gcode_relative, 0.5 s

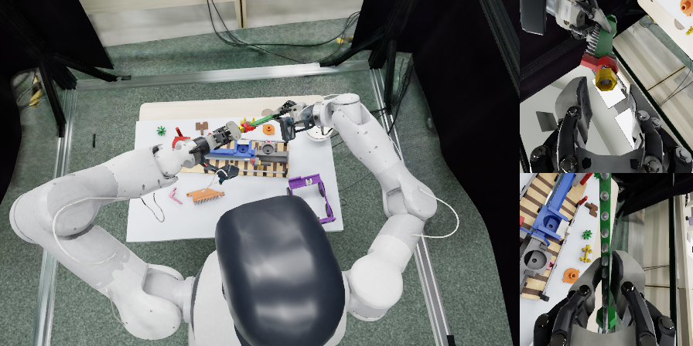R 555 -63 258, 26 86 -45, 72 14 68, 9. L 468 68 324, 54 -74 -39, 10 52 -85, 43. Camera 9 16 1235, 33 -2 -94, -5 -100 0

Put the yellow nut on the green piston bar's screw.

T1 G91 G1 X0.0 Y0.0 Z0.0 A0.0 B0.0 C0.0 S0.0
T2 G91 G1 X-0.4 Y-0.2 Z-0.6 A-24.0 B40.8 C10.7 S44.1
